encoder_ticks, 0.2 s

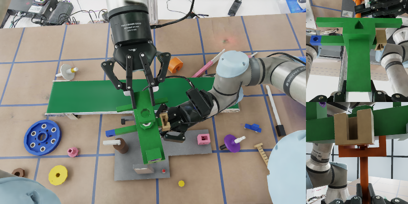R joints 92 -65 105 -23 -26 -199, 324 11 262, -45 88 14, 89 45 4, 12. L joints -109 -118 -48 -158 69 -19, 343 12 444, -83 -11 -55, 17 -98 -6, 33. Camera 179 -22 807, 41 3 -91, -2 -100 -5
3093,1304,3246,1785,1747,-213,12,807,710,1507,254,2830,1827,33

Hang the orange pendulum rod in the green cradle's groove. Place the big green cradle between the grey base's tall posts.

3092,1305,3247,1772,1746,-210,0,807,711,1506,255,2829,1826,0
